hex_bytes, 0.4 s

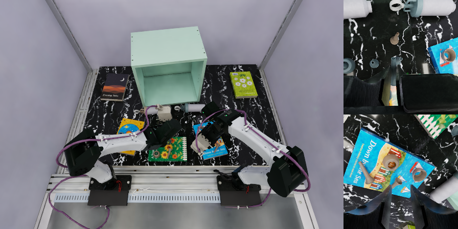R 151 839 364, -31 95 -1, -70 -22 68, 28. L -25 847 427, 19 54 82, 97 -20 -9, 9. Camera 957, -2 86 51, 100 2 0

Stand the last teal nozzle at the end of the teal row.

80664B87E96B59861EA887E1A449485EC9DBA64FB9
